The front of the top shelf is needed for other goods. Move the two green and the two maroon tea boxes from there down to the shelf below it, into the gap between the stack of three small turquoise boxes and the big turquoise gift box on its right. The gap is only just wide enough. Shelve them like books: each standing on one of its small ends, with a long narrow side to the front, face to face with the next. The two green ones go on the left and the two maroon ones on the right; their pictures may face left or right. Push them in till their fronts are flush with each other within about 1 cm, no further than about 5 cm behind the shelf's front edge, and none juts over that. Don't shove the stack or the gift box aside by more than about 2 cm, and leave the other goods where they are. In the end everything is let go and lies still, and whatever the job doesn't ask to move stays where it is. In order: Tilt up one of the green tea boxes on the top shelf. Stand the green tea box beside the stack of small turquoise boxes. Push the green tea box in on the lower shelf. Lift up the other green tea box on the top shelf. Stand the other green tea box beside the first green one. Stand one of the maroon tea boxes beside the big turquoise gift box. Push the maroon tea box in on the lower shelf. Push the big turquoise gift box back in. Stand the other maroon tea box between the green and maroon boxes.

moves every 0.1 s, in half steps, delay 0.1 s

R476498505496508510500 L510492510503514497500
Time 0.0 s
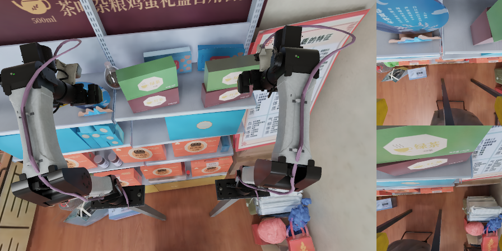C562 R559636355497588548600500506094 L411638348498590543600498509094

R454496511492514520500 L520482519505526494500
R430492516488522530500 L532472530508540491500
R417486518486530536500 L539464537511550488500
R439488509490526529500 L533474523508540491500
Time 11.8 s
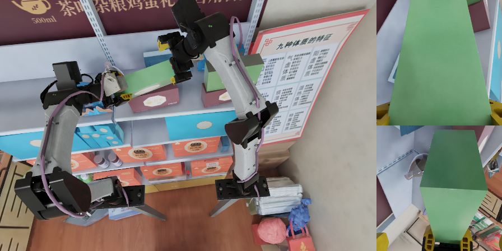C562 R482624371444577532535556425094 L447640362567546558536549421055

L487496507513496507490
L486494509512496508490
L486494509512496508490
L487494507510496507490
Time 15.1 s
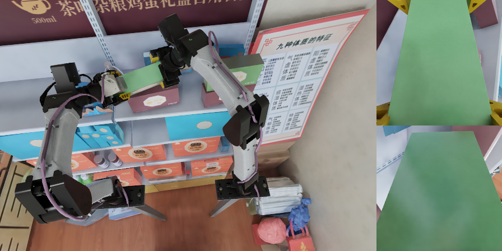C562 R471639376444577531535555425078 L445640363564544562535555424056

R501500499500500500460
R501500499500500500460
R500500500500500500460
R500500500500500500460
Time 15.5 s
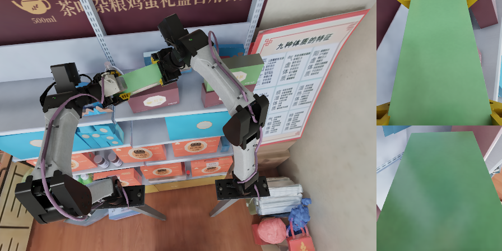C562 R471639376444577531535555425055 L445640363564544562535555424056

R500500500500500500460
L500500500500500500540
L500500500500500500540
L500500500500500500533
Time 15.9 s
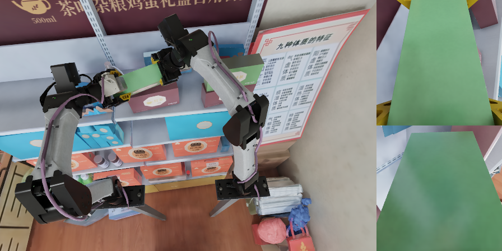C562 R472640376445578531536555424055 L445639363564544562535555425077

R499492499
R497488497
R497488497
R497488497 L499504499
R499488499 L481490479
R499488499 L463478460
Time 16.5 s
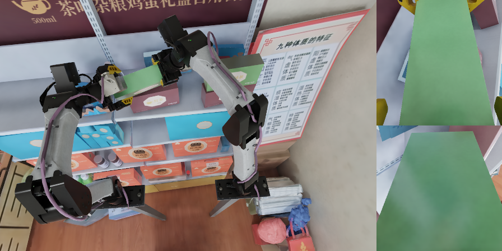C562 R472641376446579531536554424055 L445639363565544563535556425094

R499488499 L450468445
R499488499 L456470442
R499488499 L471482443497506500500
R499488499 L489500456493508499500
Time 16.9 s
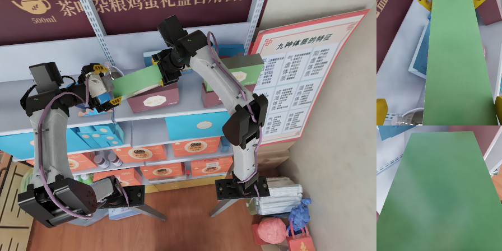C562 R472641376446578530536554424055 L437633359562543566538558427094

R500488500 L492502462493508499500
R500490500 L492500465493506499500
R501492499 L488498469496504499500
R501494499 L489504473494504497500
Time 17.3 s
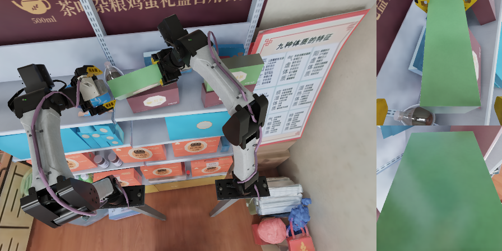C562 R471640376445578531536555424055 L434630354563543565536558427094

R501496499 L492508476493504496500
R501496499 L492506479493504496500
R501496499 L491504480493504496500
R501496499 L490504482493504496500
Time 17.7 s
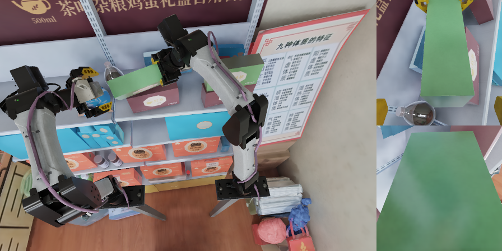C562 R471640376445578530536555424055 L432629351563543565535559427094

R501496499 L494508483493504496500
R501496499 L498510487491504495500
R501496499 L502512489491504495500
L501510493494502495500
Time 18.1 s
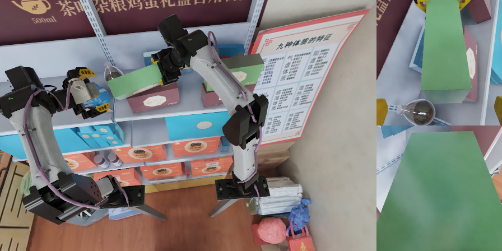C562 R472639376445578531536555424055 L431628350563544564534558426094

L500512494494500495500
L500510494494500495500
L501512496494500495500
L501510496494500495500
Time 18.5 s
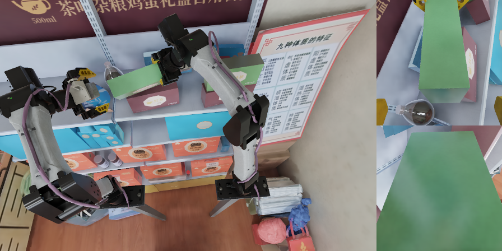C562 R472639376445577531535555425055 L431628349564544564534558426094

L501510499
L500510500
L500506500
hold
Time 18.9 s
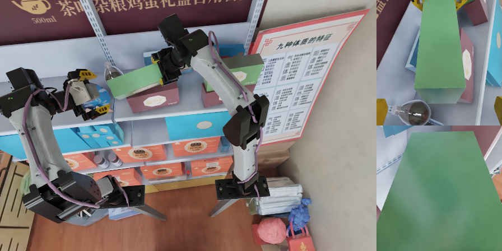C562 R472639376445577531535555425055 L431629349564544563535556425094

hold
hold
L491484489
L484470479497498500500
R505500472507494493490 L474456487
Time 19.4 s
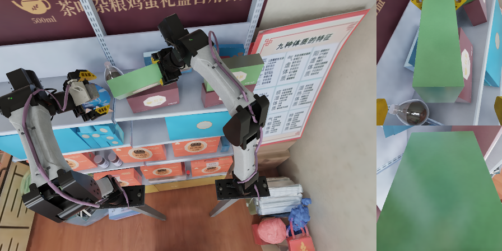C562 R472639376445577531535555425055 L430629348564544563537554424094

R512498443512490487490 L474452495503504503500
R515494434515490484490 L482462499503506500500
R513492430521488481490 L493480496
R513502433525488477490 L503488491
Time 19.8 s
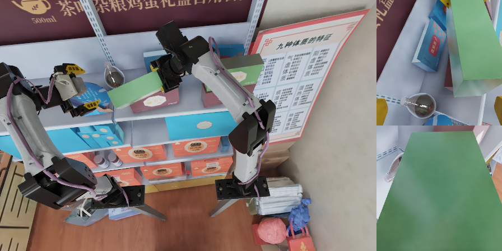C562 R472640368447579530541555427055 L424623349563544564537555425094

R514520436525488474490 L508490491
R508534439526486472490 L505488494
R503538448529488472490 L503488497
R500536459529490475490 L503488497
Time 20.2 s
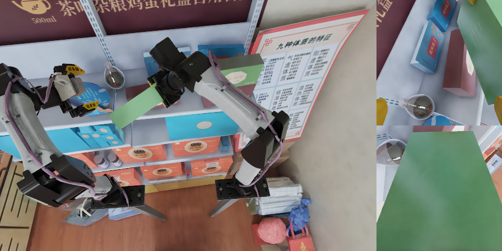C562 R473641352452581533555557439055 L424623348565544562536554424094

R495542468530490474490 L501490499
R492552473535492472490 L501496499
R494550483532494475490
R492556485535494475490
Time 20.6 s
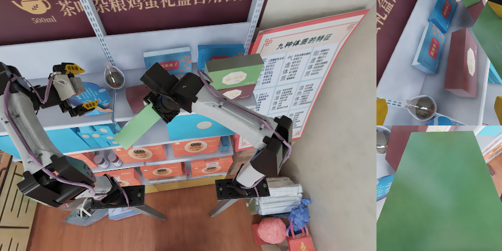C562 R471650342459583537567555451055 L425622348565544563536555425094

R491556492537496475490
R493552496538496478490
R490556496538496478490
R490560502538496478490
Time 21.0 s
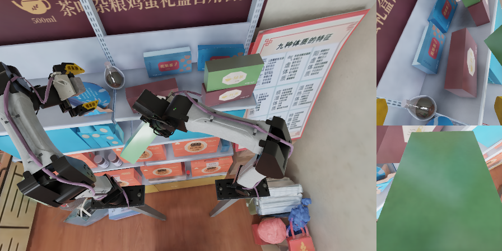C562 R469659336465583543576552462055 L425622348565544563536555425094

R490558505538496478490
R490564505537496475490
R487574507539496473490
R490580507537496472490
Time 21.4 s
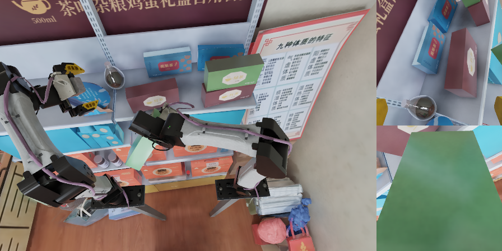C562 R466670331468579553583550475055 L425622348565544563536555425094

R493586504539496471490
R493582504540494472490
R493574504540496475490
R496576507542496473490
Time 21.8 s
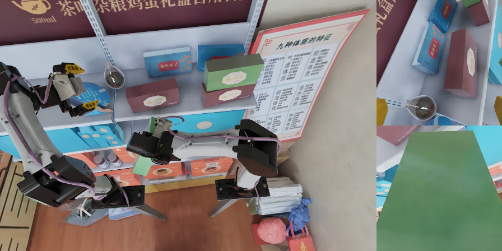C562 R464682328473576560589543486055 L425622348565544563536555425094

R497578509543496472490
R500574511542496473490
R503578517542496473490
R505580524543496472490
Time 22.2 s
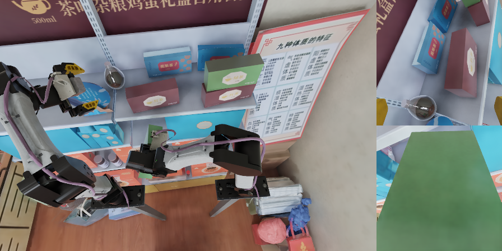C562 R462696325476569568594534499055 L425622348565544563536555425094

R505578527543498472490
R507580537542498470490
R510576545543498472490
R510572551543500472490
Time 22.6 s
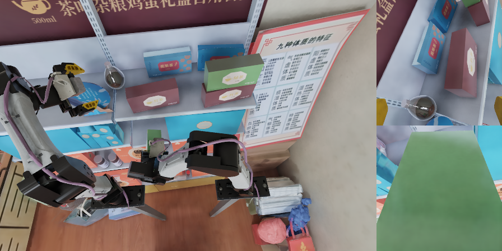C562 R460710326479562575597523508055 L425622348565544563536555425094

R514552543537502475490
R514536549535504478490
R513520556532506481490
R515518560531508482490
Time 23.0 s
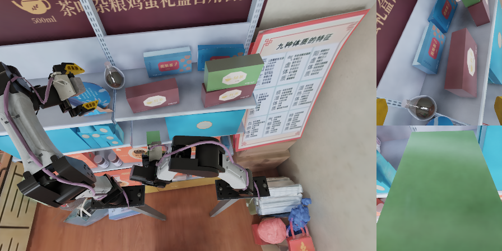C562 R459719330480556581598515514055 L425622348565543563535556425094

R516518553528510479490
R513514545526508481490
R511510538524508484490
R517510535522508485490
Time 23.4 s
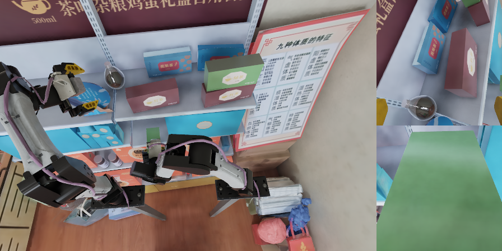C562 R458722336482551584598510515055 L425622348565543563535556425094

R519514535521510484490
R521514536521510484490
R521514533519510482490
R522510529518510484490
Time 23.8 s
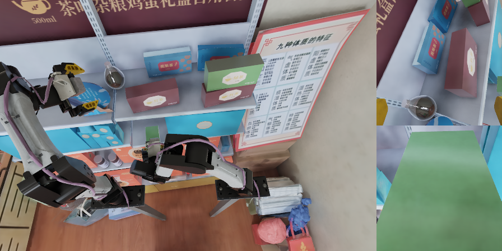C562 R457723338482548586598508516055 L425622348565543563535556425094

R522508523517510485490
R523506519515510487490
R525508518515512487490
R526508519514512488490
